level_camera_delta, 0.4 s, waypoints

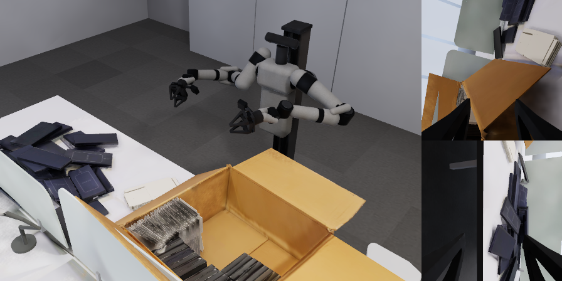R -191 1122 1997, -31 38 -87, -28 -91 -29, 58. L 90 990 1543, -91 22 -34, 8 92 38, 44. Base. Camera 1263, 0 56 83, 100 0 0

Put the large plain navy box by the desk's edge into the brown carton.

R499517543542468506502 L579435478495524488501 B500500500
